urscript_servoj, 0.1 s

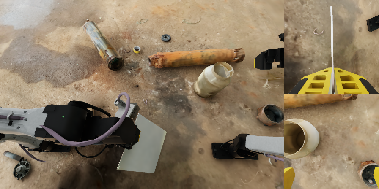R joints -13 78 98 -85 -6 -11, 275 -478 308, 45 0 -89, 0 -100 0, 94. L joints -92 95 94 -58 -10 -75, 17 17 240, 17 -52 -84, -28 -84 46, 1. Camera -83 -16 744, 45 3 -89, 4 -100 -1
servoj([-0.2296, 1.3570, 1.7188, -1.4801, -0.0987, -0.1951]) # right
rq_move(0) # right
servoj([-1.6065, 1.6640, 1.6407, -1.0042, -0.1810, -1.3069]) # left
rq_move(252) # left

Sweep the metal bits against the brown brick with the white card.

servoj([-1.6076, 1.6643, 1.6360, -1.0033, -0.1835, -1.3046]) # left
rq_move(255) # left
